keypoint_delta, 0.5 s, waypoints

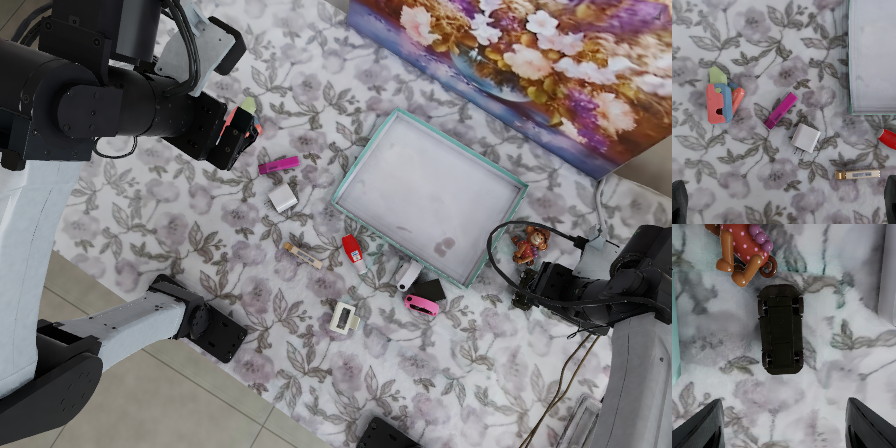R 339 658 13, 4 100 8, 89 0 -45, 61. L -149 456 228, 26 89 37, 84 -2 -55, 98. Camera 769, -1 98 19, 100 1 0

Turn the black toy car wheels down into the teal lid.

R507545522495502476489501485 L500500500
